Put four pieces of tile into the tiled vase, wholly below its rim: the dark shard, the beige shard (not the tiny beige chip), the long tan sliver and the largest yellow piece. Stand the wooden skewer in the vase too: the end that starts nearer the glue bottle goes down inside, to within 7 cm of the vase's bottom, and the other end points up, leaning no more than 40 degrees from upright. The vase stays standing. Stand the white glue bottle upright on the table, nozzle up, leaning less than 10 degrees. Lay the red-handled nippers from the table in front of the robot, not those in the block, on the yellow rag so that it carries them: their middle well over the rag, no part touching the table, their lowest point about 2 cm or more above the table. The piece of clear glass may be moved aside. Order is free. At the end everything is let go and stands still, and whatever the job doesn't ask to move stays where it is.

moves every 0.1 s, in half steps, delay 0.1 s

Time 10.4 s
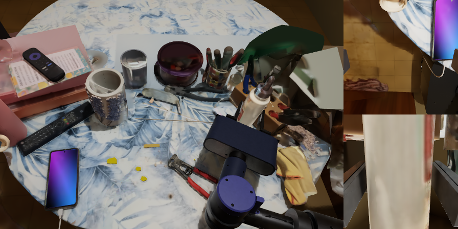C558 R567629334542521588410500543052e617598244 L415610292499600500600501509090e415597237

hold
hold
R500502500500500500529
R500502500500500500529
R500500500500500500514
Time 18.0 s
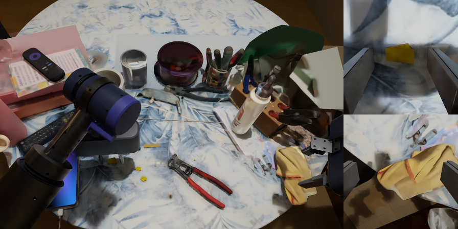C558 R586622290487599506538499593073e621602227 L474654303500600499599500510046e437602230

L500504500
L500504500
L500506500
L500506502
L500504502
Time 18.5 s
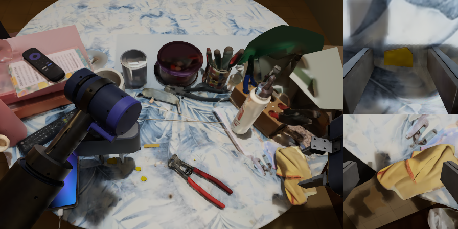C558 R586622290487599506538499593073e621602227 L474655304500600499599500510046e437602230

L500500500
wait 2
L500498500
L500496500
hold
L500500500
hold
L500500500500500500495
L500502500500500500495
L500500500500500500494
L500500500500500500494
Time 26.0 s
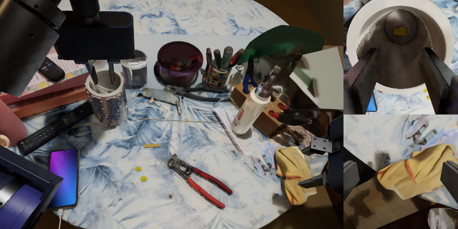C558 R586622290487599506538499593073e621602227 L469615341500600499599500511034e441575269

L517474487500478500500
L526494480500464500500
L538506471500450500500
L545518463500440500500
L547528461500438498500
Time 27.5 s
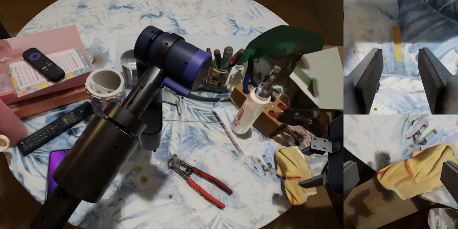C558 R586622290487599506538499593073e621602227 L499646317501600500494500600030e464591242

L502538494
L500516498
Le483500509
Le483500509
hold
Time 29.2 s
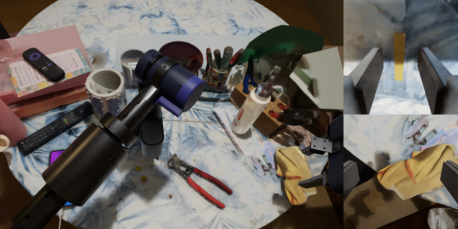C558 R586622290487599506538499593073e621602227 L500655316501600500489500599030e455593243

L500500500
L500500500
hold
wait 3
L500502500500500500495
L500502500500500500495e492498505
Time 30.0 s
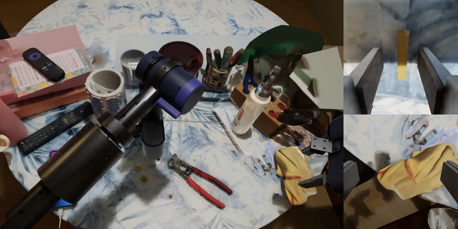C558 R586622290487599506538499593073e621602227 L500655316501600500489501599029e452593245

L500500500500500500494e492498505
L498500500500500500494
L500500500500500500494
L500500500500500500494
L500500500500500500494
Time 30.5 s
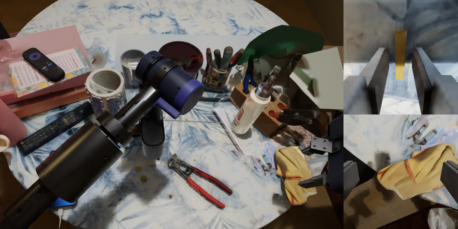C558 R586622290487599506538499593073e621602227 L500655316501600500489500599019e451592245

L500500500500500500494
L500500500500500500494
L500500500500500500495
L500500500500500500495
hold
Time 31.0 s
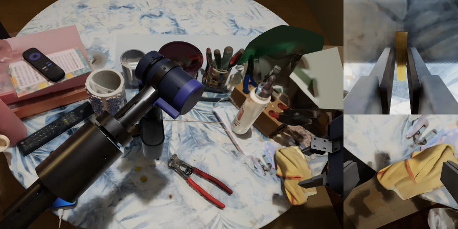C558 R586622290487599506538499593073e621602227 L500655316501600500489500599009e451592246

hold
hold
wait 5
L500488500500500500495
L500478500500500500495
L494454504500500500495
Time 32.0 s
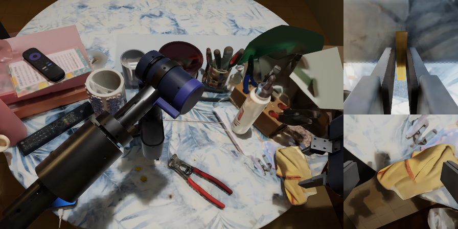C558 R586622290487599506538499593073e621602227 L499654316500600499489501599009e451592246

L485432507500500500507
L475414514e477480536
L466404520e473474544
L462402523
L462402521
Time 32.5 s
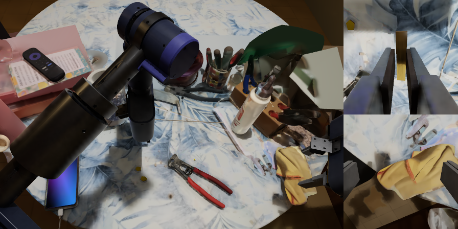C558 R586622290487599506538499593073e621602227 L493633319500600499489501599009e447587254

L455410533
L451420542
L442442556
L437460567
L441478566
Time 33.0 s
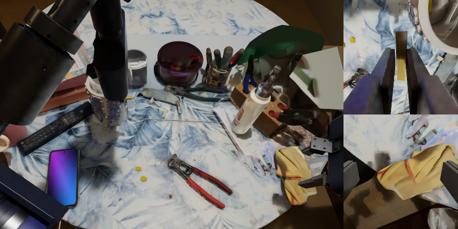C558 R586622290487599506538499593073e621602227 L480613330500600499489501599009e442578265

L447490560
L463498541
L478498526
L491498513
L498498504
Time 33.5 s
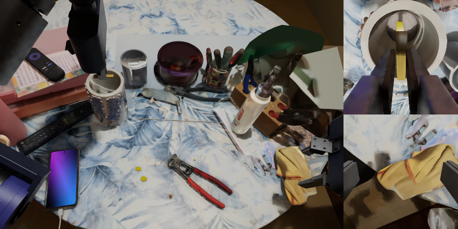C558 R586622290487599506538499593073e621602227 L469611341500600500489500599009e437572272

hold
hold
L500514500
L500530500
L500554500
L502574498
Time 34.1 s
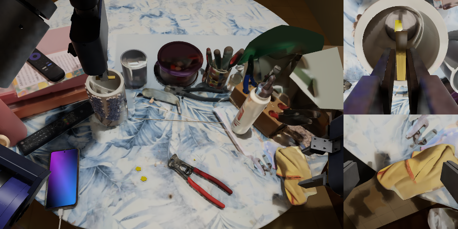C558 R586622290487599506538499593073e621602227 L470615342501600500489500599009e436573271

L500582498
L500580498
L500560498
L498540498
L498518500500500500514
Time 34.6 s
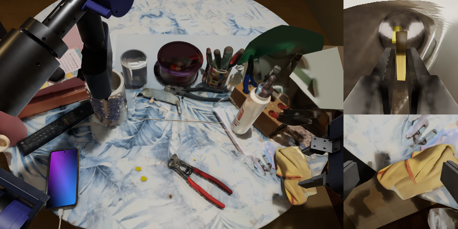C558 R586622290487599506538499593073e621602227 L470634342501600500488500599009e435578266

L500504500500500500510
hold
hold
hold
hold
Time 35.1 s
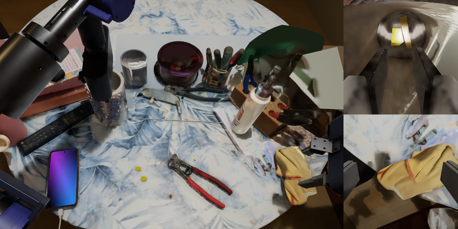C558 R586622290487599506538499593073e621602227 L470635342501600500488501599020e435579265

hold
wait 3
L500488500
L500474500
L500450500
L500428500
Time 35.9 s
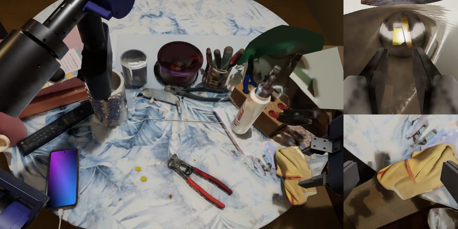C558 R586622290487599506538499593073e621602227 L469632341500600499489501599020e436578266

L500420502
L500420502
L504434502
L508448505502502500500
L525476512504506502500
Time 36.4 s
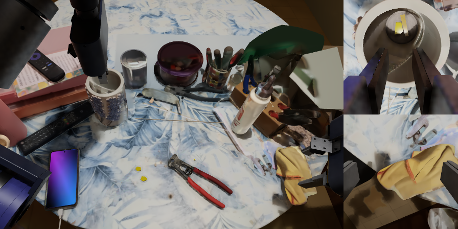C558 R586622290487599506538499593073e621602227 L470613342500600500489500599020e437572271

L541500519504510502500
L566520529506516502508
L584532536508522503508
L590544535510524505507
L590552533510522505505e562486497
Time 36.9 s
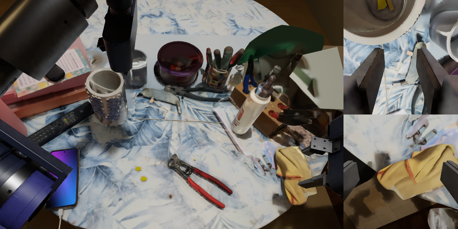C558 R586622290487599506538499593073e621602227 L486616349499600505504495600029e446567274

L586562527508522503507
L581568522508522503506
L573576516508520505506
L571580511508518503505
L554576508506514502500
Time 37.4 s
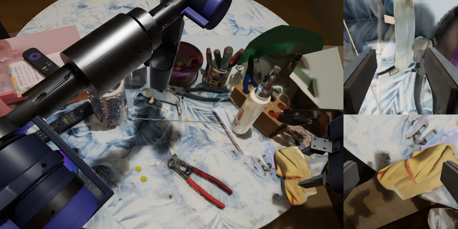C558 R586622290487599506538499593073e621602227 L508635355497599514524487596041e461564272

L536574505504510502500
L518552501
L504532500
L500516500
L500504498e492498503
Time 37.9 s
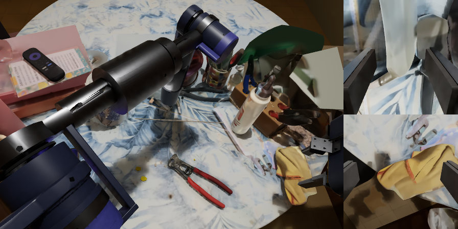C558 R586622290487599506538499593073e621602227 L514650356497599516530485594042e469563270

Le490498505
hold
hold
hold
hold
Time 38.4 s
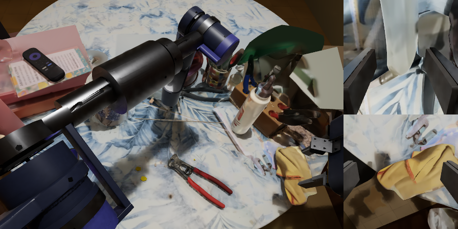C558 R586622290487599506538499593073e621602227 L514650356497599516531485594042e469562270

hold
L502502500
L504502502
L502504502
L502504502500502500500
L504504500
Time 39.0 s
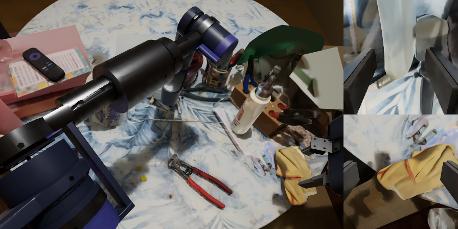C558 R586622290487599506538499593073e621602227 L514650356497599517530485594042e469562271

L504504500500502500500
L504504500e494496506
L502504502e492496505
L500504500
L498504500
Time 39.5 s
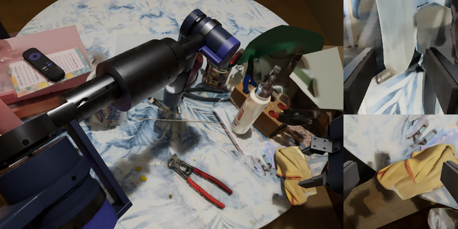C558 R586622290487599506538499593073e621602227 L516651356497599516532485594042e470560271

L500506500
L500506500
L500506500
L500506500
L500504500
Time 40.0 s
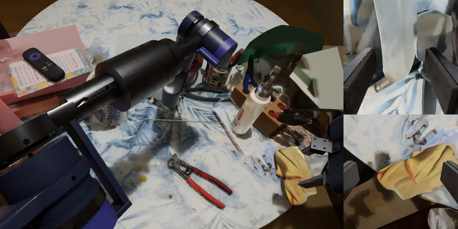C558 R586622290487599506538499593073e621602227 L515653357497599517531485594042e470560271

L500500500
hold
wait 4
L500500500500500500495
L500500500500500500495
L500500500500500500490
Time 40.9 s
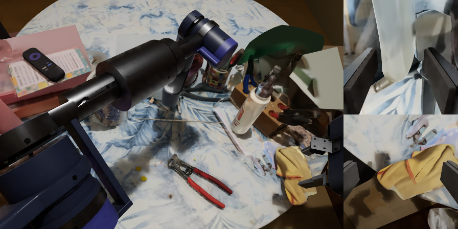C558 R586622290487599506538499593073e621602227 L515652357497598517532485594039e470560271

L500500500500500500490
L500500500500500500490
L500500500500500500490
L500500500500500500490
L500500500500500500495
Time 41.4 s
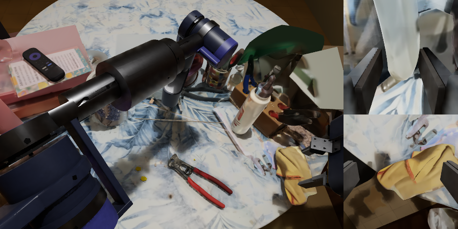C558 R586622290487599506538499593073e621602227 L515652357497599517531485594031e470560271

L500500500500500500495
L500500500500500500495
L500500500500500500505
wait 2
L502488500
L502478500
L506466494
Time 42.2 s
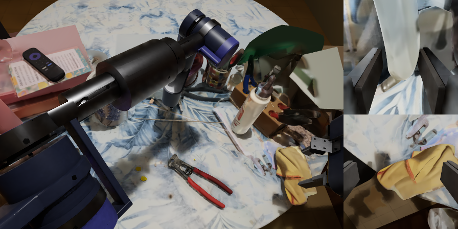C558 R586622290487599506538499593073e621602227 L516651356497599517532485594031e469560271

L511458489
L518474467
L524490448
L530502426
L537504410500498500500e476544474
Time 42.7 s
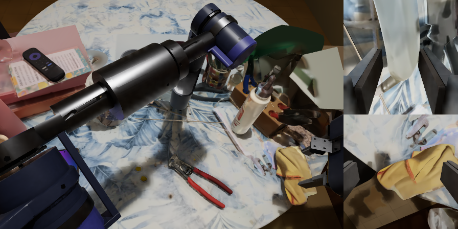C558 R586622290487599506538499593073e621602227 L521644348498599517532485594031e465566269

L539504405e480540472
L537504407
L532508418
L527510432500498500500
L517524455
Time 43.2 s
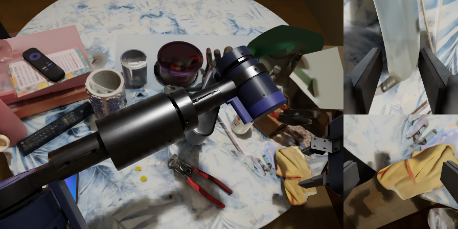C558 R586622290487599506538499593073e621602227 L530645325497599517530485594031e462576261

L512540475e496506496
L505536488e494496506
L498528498
L500516500500500500516
L500504500498500500516
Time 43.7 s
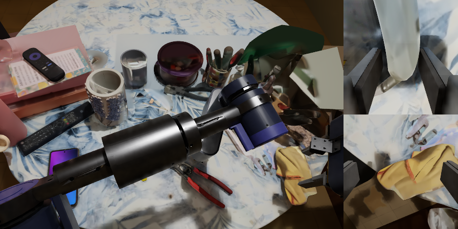C558 R586622290487599506538499593073e621602227 L533652319497599517530485594036e462578259

hold
hold
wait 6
L500488500
L500476500
L494474506500512502500
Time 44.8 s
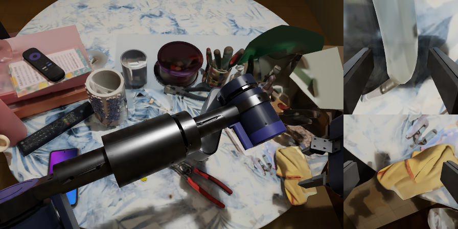C558 R586622290487599506538499593073e621602227 L532652320496599516530485594047e461578260

L487476513498522506500
L476484524493536508500e483468537
L470492530491548509500e479464541
L461494537491554513495
L461494539491560513495
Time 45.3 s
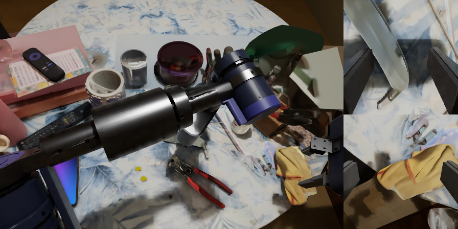C558 R586622290487599506538499593073e621602227 L527647324495599512561493579045e458572267

L463494539491560511500
L461494539491558511500
L461494539491558513495
L461494539491558513495
L463494537491558513500
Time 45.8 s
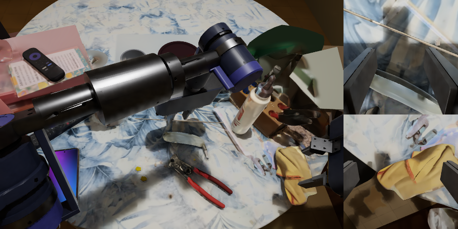C558 R586622290487599506538499593073e621602227 L516646335488599508595509531040e458563274

L463494537491558513500
L463494537489558513495
L463494537489558513495
L465494537491558511500
L463496537491556511500
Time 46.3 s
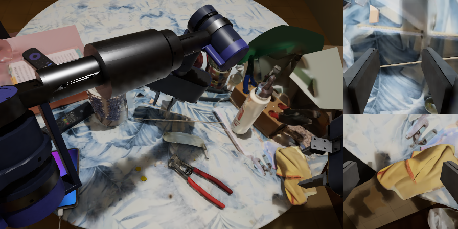C558 R586622290487599506538499593073e621602227 L504645346480598508591522466036e461555277

L463498535491554511495
L465500536493552512495
L476516526495538510500
L483530517496526506500
L493530508498514502500
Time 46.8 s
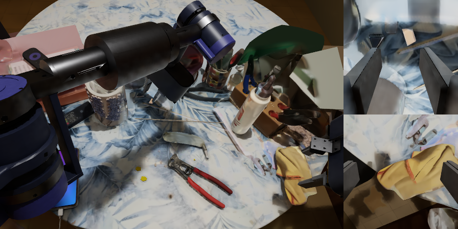C558 R586622290487599506538499593073e621602227 L496647354475596511568526432033e464553278

L498526502
L500516498
L500504498
hold
Le508496499
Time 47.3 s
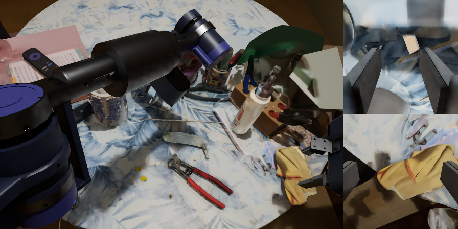C558 R586622290487599506538499593073e621602227 L496651354475596512566526429033e468553276

L502502500500500500495e516496495
L502504500498500500495e523494494
L504504502500500500490
L504502502500500500495
L502504500500500500490
